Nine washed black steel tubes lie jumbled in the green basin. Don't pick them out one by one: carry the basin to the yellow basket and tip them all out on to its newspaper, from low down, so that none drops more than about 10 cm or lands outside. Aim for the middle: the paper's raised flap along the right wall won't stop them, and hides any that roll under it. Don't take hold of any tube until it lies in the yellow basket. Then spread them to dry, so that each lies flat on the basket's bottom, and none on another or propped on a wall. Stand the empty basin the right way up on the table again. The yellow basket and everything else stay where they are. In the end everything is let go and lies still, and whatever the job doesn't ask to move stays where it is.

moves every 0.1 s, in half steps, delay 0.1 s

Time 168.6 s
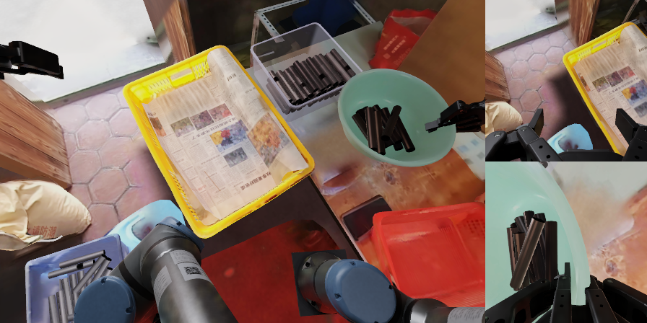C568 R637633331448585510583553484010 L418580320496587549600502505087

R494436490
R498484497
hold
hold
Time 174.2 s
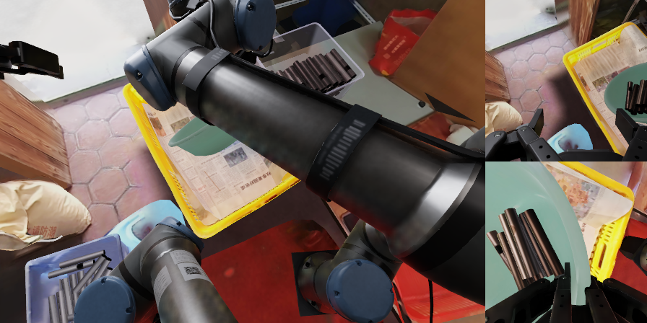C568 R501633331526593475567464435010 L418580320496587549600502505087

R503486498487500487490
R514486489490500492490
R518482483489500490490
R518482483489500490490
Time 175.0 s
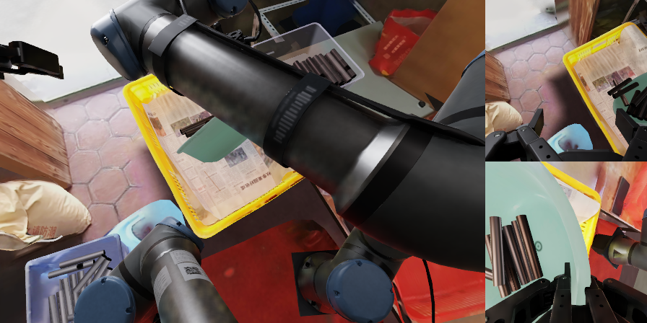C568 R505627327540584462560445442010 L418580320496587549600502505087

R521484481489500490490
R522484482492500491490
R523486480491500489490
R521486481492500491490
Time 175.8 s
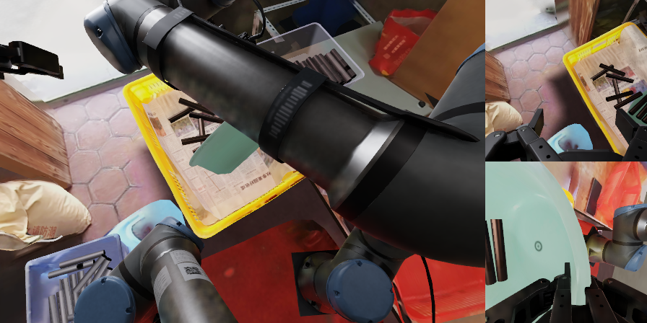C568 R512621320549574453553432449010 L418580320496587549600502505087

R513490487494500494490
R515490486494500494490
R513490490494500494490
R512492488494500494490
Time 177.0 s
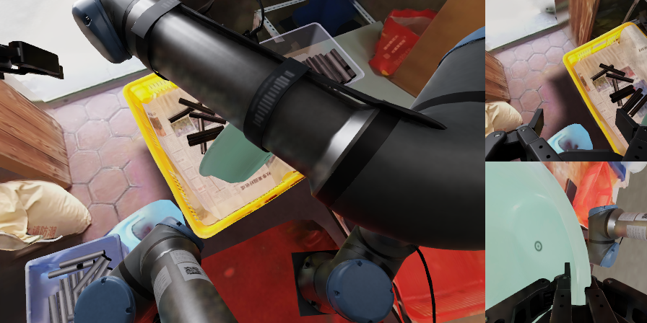C568 R516614316557560444543420458010 L418580320496587549600502505087

R502490499495500496490
hold
hold
hold
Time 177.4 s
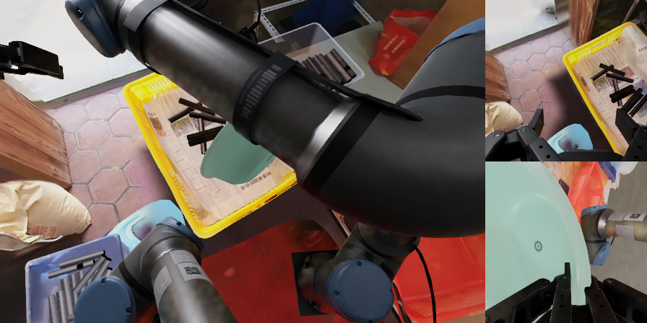C568 R517612316559557443541418461010 L418580320496587549600502505087

R502502499499500503490
R505504497500500512490
R511510496501500525490
R515514494502500538490
R518518492503498549490
R518518492507494559490
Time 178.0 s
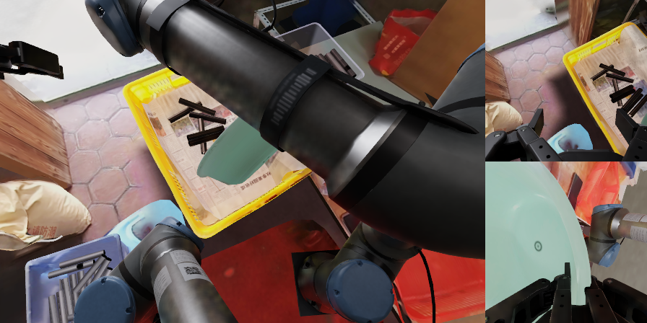C568 R518614315549566443554426460010 L418580320496587549600502505087

R519516493511492566490
R519514496516488570490
R519512496522484573490
R517506497528478574490
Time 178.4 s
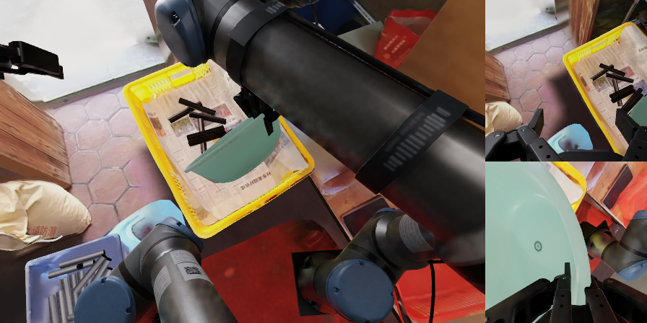C568 R522617314520585451582458460010 L418580320496587549600502505087

R517500497533476571490
R517494497537474566490
R516492495543472561490
R515488494544472555490
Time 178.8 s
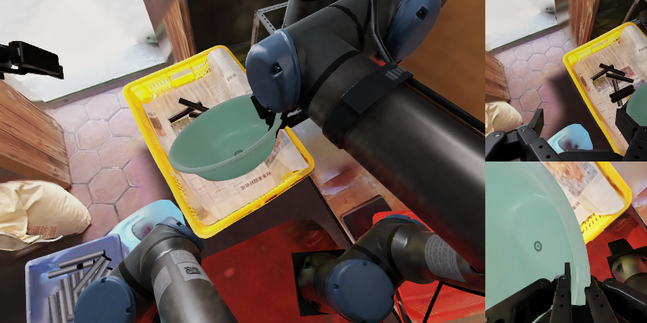C568 R524618314489594468595501468010 L418580320496587549600502505087

R517486493544474546490
R517484493541478538490
R514486492536480530490
R509488492528486520490
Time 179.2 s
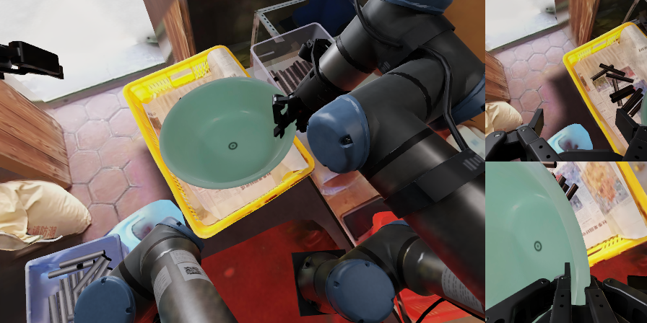C568 R527615313461592492592539492010 L418580320496587549600502505087

R506494494516490511490
R503498498508496505490
hold
hold
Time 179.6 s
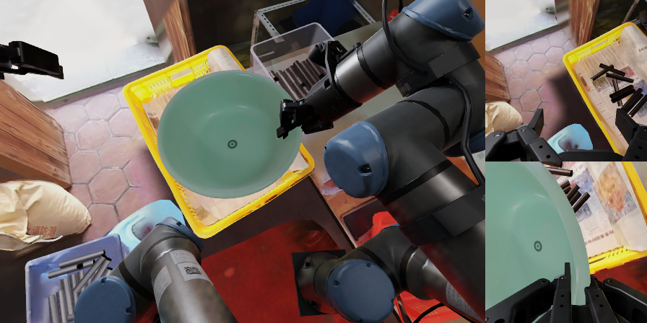C568 R528614312454589499589546502010 L418580320496587549600502505087

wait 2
R505500504
R519504517500502500490
R542508536499504498490
R568514555498506497490
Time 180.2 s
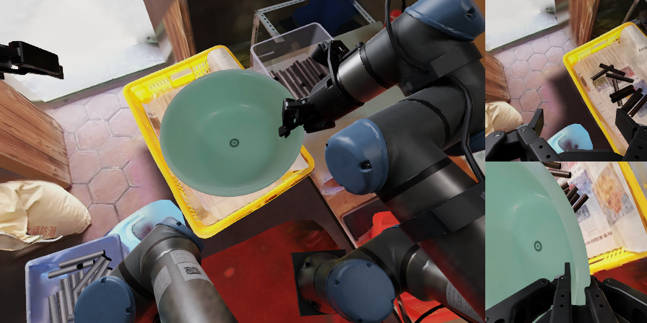C568 R530614314454589499589546501010 L418580320496587549600502505087

R593518571498506497490
R616524578499506498490
R639530578499506498490
R661538572497508499490
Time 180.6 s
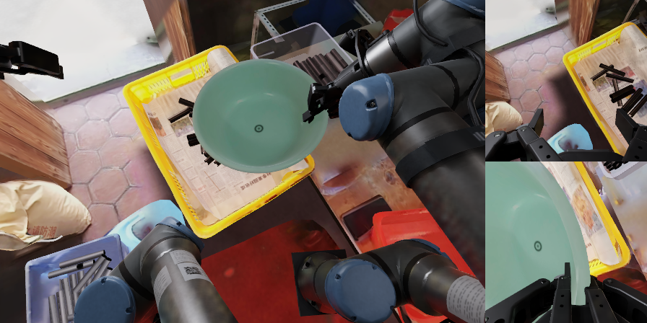C568 R548618326456590500590544497010 L418580320496587549600502505087

R681544563497510502490
R696548549499510505490
R704552531500510507490
R705554509501510509490
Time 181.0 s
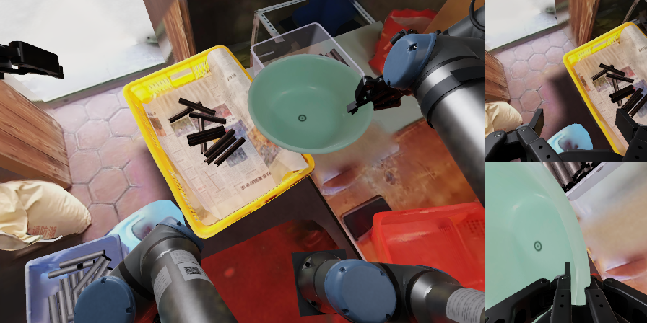C568 R582626337454589502589546491010 L418580320496587549600502505087

R697556491501510509490
R683554476503510510490
R659550467504510507490
R631542462504508507490
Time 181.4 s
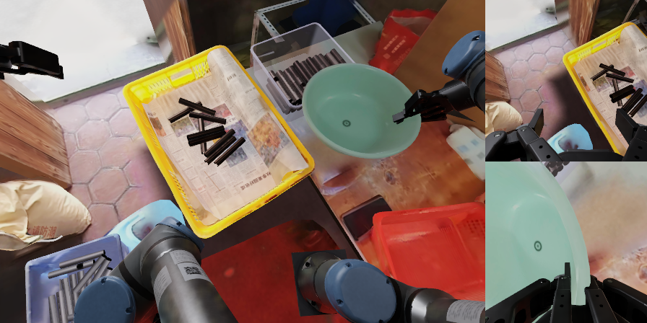C568 R617636335450586506585550486010 L418580320496587549600502505087

R596532466503506505490
R561520478503502505490
R525508492
R506502499
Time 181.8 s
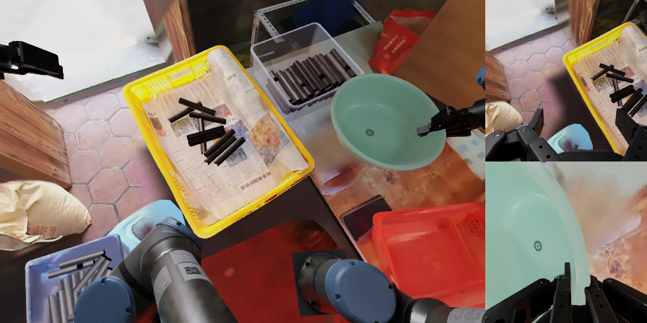C568 R634642330447585510583553485010 L418580320496587549600502505087

hold
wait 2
R502536503
R504612507
R501676502
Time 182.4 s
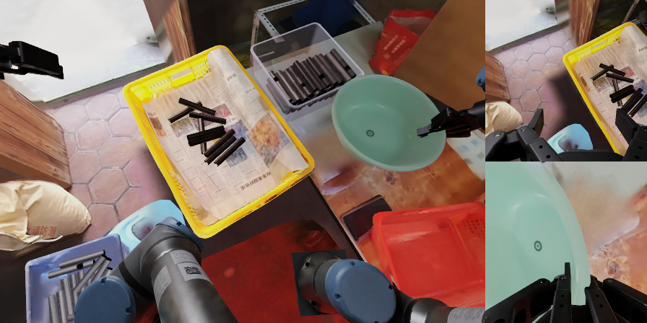C568 R635646330447584510583554485010 L418580320496587549600502505087

R495662496
R494586494
R498524497
hold
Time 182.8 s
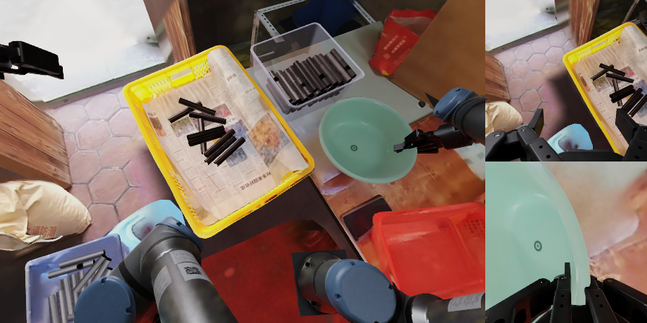C568 R634669330447584510583554485010 L418580320496587549600502505087

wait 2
R500512500
R500524500
R500524500
R500520500
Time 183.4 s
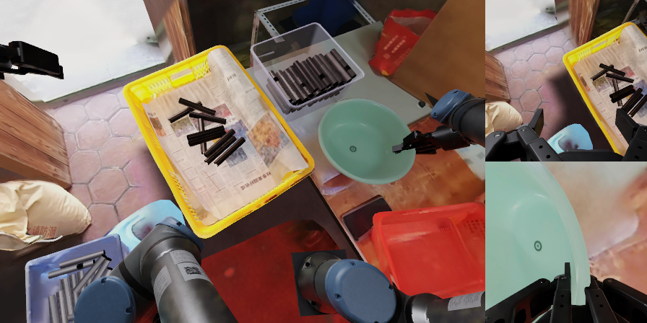C568 R634671330447584510583554485010 L418580320496587549600502505087

R500516500
R500518500
R500514500
R500508500500500500530
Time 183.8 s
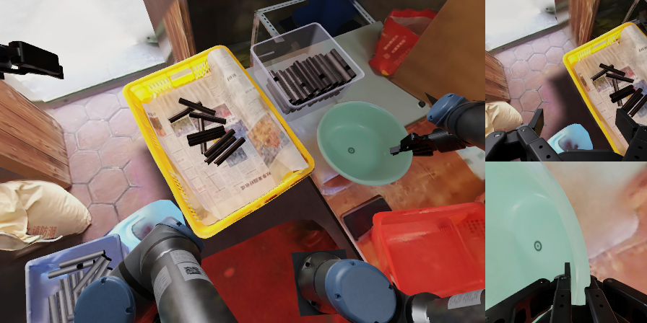C568 R634674330447584510583554485010 L418580320496587549600502505087

R500504500500500500530
R500502500500500500530
R500502500500500500519
R500502500500500500506
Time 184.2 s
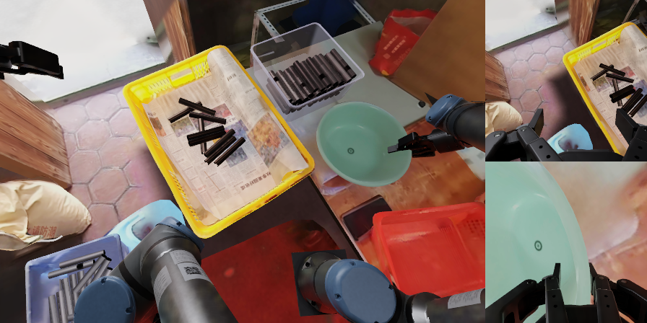C568 R634675330447584510583554485037 L418580320496587549600502505087

hold
hold
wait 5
R504488500500500500515
R509478499500500500515
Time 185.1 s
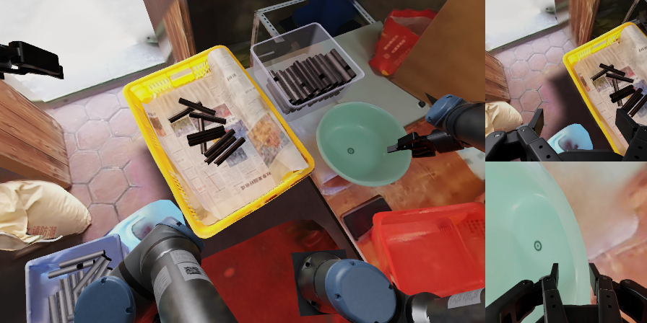C568 R634675330447584510583554485040 L418580320496587549600502505087

R515468498500500500514
R515466498
R515466498
R514466501
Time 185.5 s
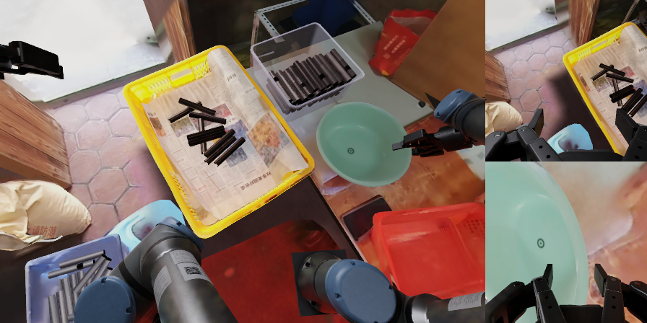C568 R636670329447584509583554485055 L418580320496587549600502505087

R513470499
R513470499499500498533
R515470498499500498533
R516466500500500500532
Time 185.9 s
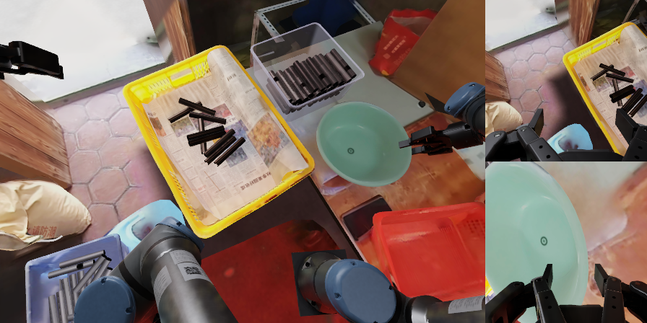C568 R638666329447584509583554484062 L418580320496587549600502505087

R515466498502500499519
R513466499502500499506
R515466498
R515466498
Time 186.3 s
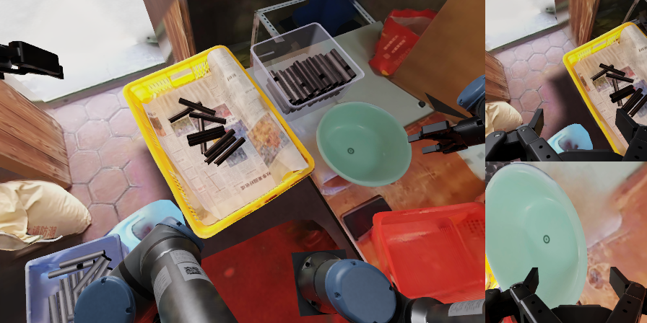C568 R641660328447584509583554485088 L418580320496587549600502505087

R513472499
R507484500
R503492501
R500496500
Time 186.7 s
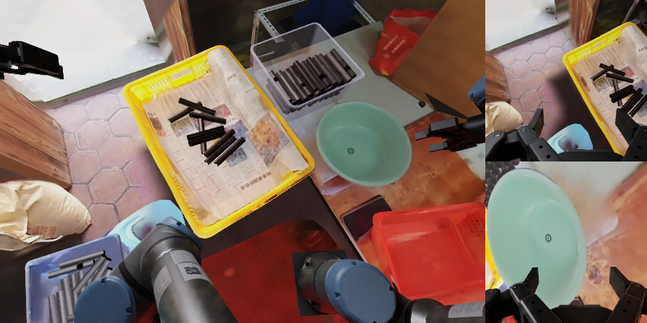C568 R643656328447584509583554485088 L418580320496587549600502505087

hold
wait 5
L503506505497502499500
L512526521492504495500
L528556544486510492500
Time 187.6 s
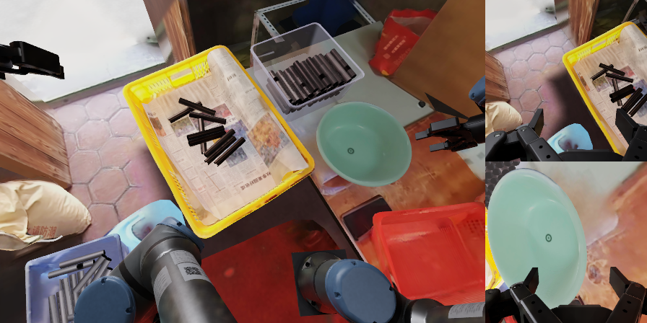C568 R643656328447584509583553485088 L419581321497587548600501505087

L548588565478514490500
L572616578470518492500
L597638582464520494500
L625656577462522499500
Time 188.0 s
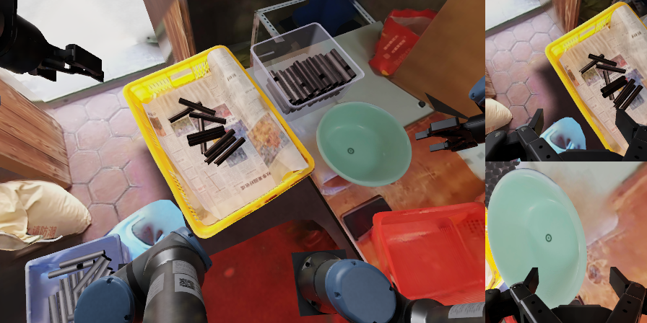C568 R643656328447584509583553485088 L429597332505594535600496496087

L644666563463524503500
L656666547466524509500
L651658527469522511500
L636638510475518513500
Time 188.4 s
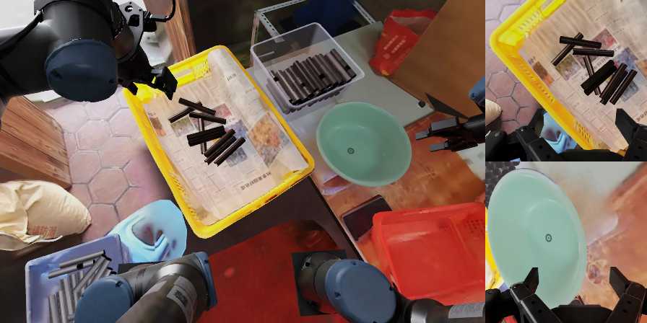C568 R643656328447584509583553485088 L455627343506599512598496482087

L607608497481516511500
L569568494489510509500
L529532494496504505500
L506508499
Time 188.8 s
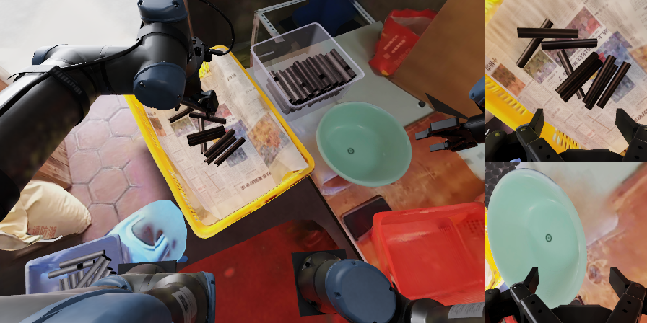C568 R643656328447584509583553485088 L473644344500600500596500474087

hold
hold
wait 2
L500506500498506501500
L501522502497520506500
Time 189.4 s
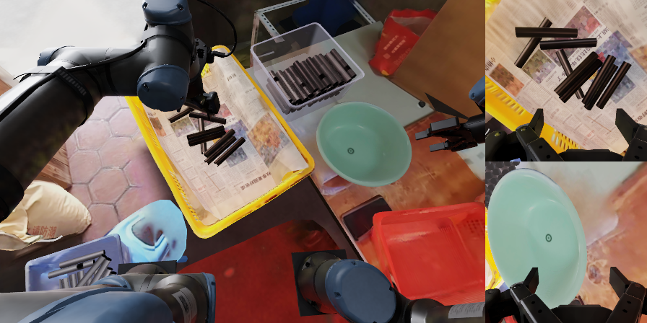C568 R643656328447584509583553485088 L473645343500600500596500474087

L502544503495540512500
L506562506493558520500
L506574503490570522500
L508578502487574526500
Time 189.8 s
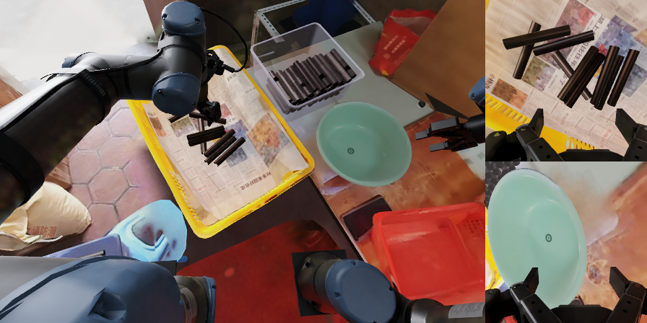C568 R643656328447585509583553485088 L473653344491600498586507449087

L507576500486574524500
L509568499485566523500
L507554500487554517500
L506534499490534511500
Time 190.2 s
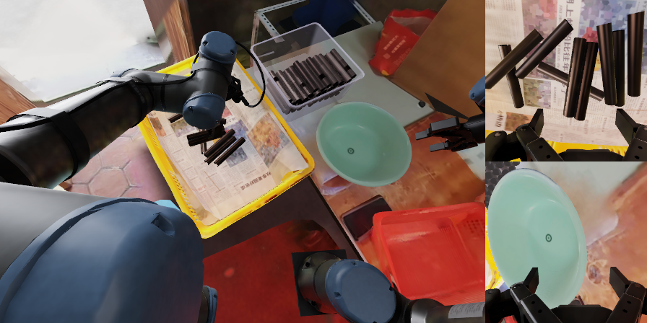C568 R643656328447585509583553485088 L475666345475597497554512416087

L503516498496516505500
L502506499
hold
hold
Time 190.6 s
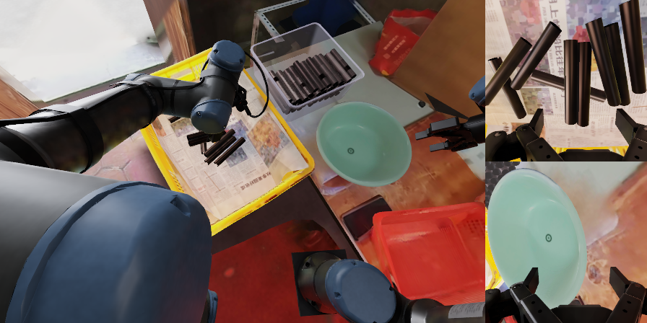C568 R643656328447585509583553485088 L475669345472596498544511411087

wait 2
L499500503500502500500
L496500516497510499500
L493498535496522498500
L486498555494532497500
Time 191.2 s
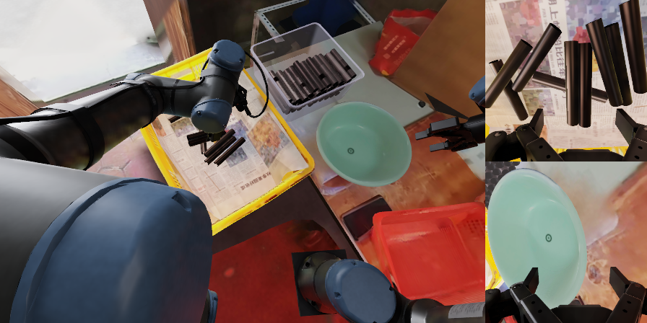C568 R643656328447585509583553485088 L475669345472596498542510410087

L481498567492540495500
L477498576492544495500
L472498579492548495500
L471498580494550497500
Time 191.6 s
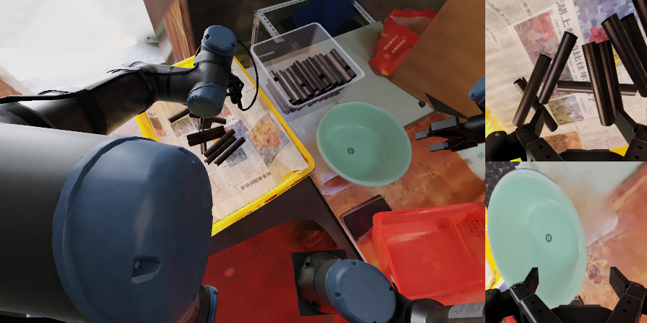C568 R643656328447585509583553485088 L472668358474597501516505401087

L470500578494548497500
L471500573494544497500
L473500560495538499500
L478500545497530499500
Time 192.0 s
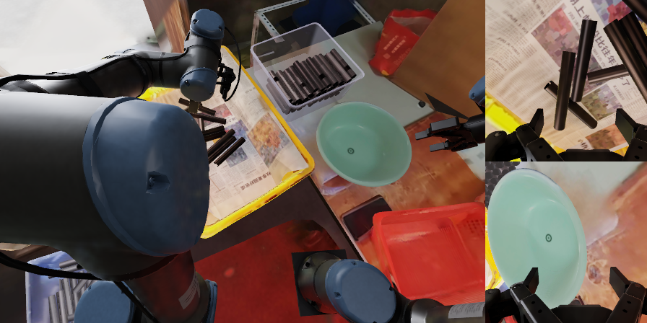C568 R643656328447585509583553485088 L466668372476597504486501401087

L487502529499518498500
L492502514499508498500
L498500504
hold
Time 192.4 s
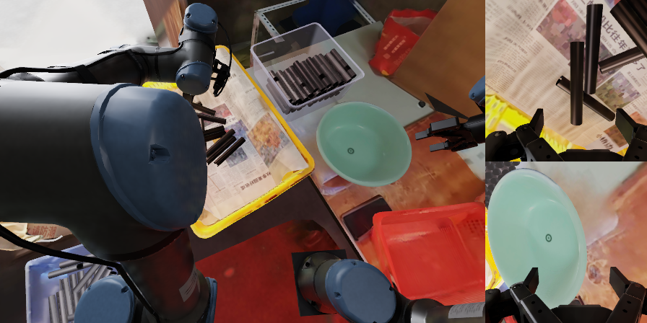C568 R643656328447585509583553485088 L464668377478597506475500403087

hold
hold
L497512502501500502460
L494524501501500502460
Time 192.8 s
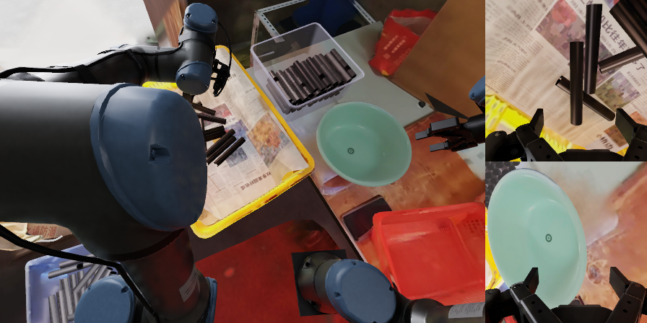C568 R643656328447585509583553485088 L464668377477597506475500403087

L491532501501500502460
L493532500500498500468
L491532501500498500483
L491532501498498501493
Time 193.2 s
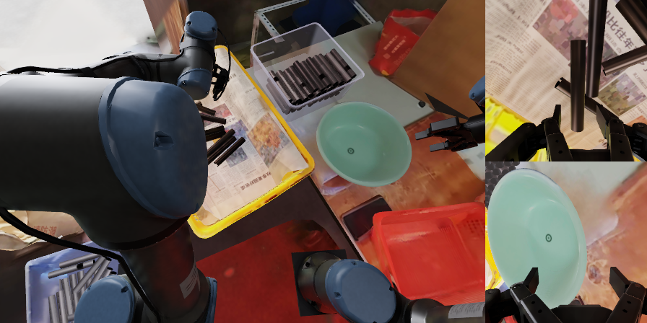C568 R643656328447585509583553485088 L463673378477597506475500403043

L491528501
L492526502
L492522502
L493522500
